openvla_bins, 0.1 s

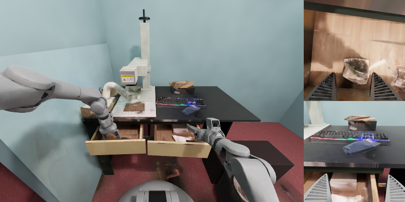R 298 162 721, 0 -10 99, 100 -1 -1, 119. L -280 282 804, 2 80 61, 99 -9 8, 76. Base. Camera 510, 0 -87 -50

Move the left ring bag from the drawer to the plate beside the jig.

128 128 128 128 128 128 252 129 127 129 128 128 128 165 128 128 128
